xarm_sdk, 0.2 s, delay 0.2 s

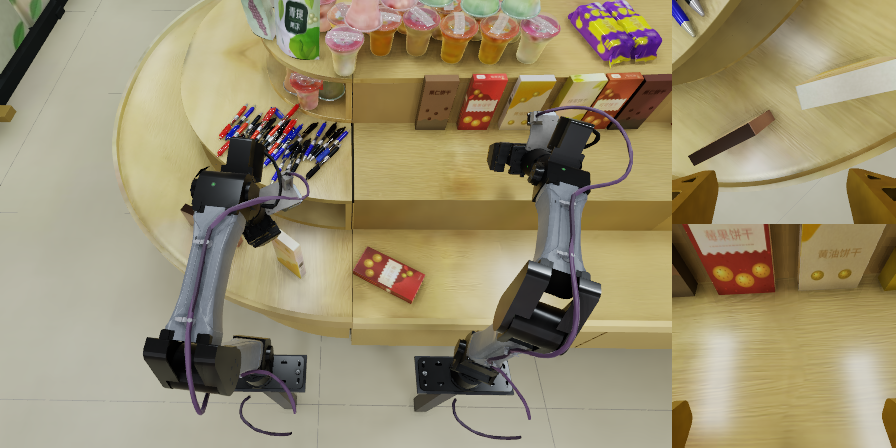R 430 -352 253, 81 -2 -59, -4 -100 -2, 93. L 259 216 248, 37 5 -93, -78 -52 -34, 61. Camera -162 34 944, 51 3 -86, 1 -100 -2
right.set_servo_cartesian([429.7, -351.9, 253.3, -178.4, -54.0, -3.4])
right.set_gripper_position(850)
left.set_servo_cartesian([259.4, 216.2, 248.0, -159.7, -9.1, -59.9])
left.set_gripper_position(558)

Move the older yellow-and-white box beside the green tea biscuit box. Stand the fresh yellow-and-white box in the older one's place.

right.set_servo_cartesian([515.6, -383.3, 262.9, -173.5, -71.7, -7.4])
left.set_servo_cartesian([251.5, 198.8, 235.4, -156.0, 7.1, -90.2])
left.set_gripper_position(557)
